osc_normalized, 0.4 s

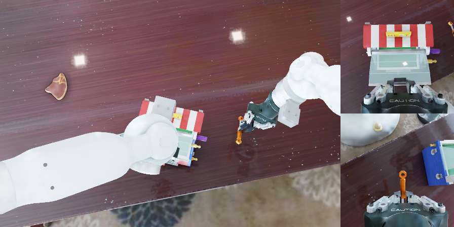R 497 -233 84, -4 42 -91, 51 79 34, 10. L 444 10 200, 18 -8 -98, -42 -91 0, 26. Camera 183 38 1148, 35 -7 -93, -19 -98 0

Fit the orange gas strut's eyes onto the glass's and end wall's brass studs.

[-0.071, 0.122, 0.042, 0.275, 0.216, -0.289, 1.00, 0.000, 0.000, 0.000, 0.000, 0.000, 0.000, 0.69]
